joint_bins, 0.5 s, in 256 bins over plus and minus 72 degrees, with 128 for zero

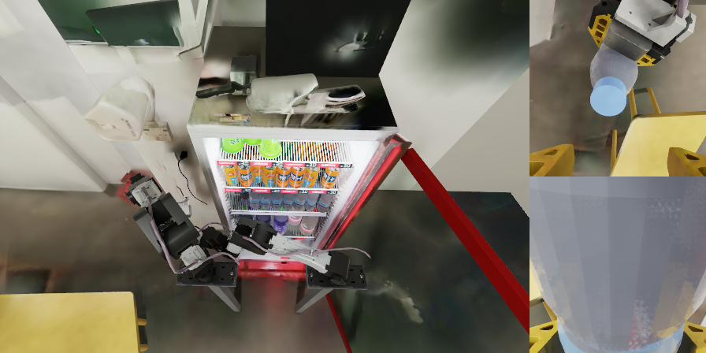R joints 72 175 100 59 -7 -2, 175 379 323, 17 95 -28, 98 -18 0, 54. L joints 43 86 52 -58 0 115, 172 390 527, -2 -1 -100, -95 -31 2, 51. Camera -196 24 1419, 55 1 -84, 2 -100 0

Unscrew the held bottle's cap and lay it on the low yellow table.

127 129 128 128 128 128 36 128 128 128 128 128 128 136
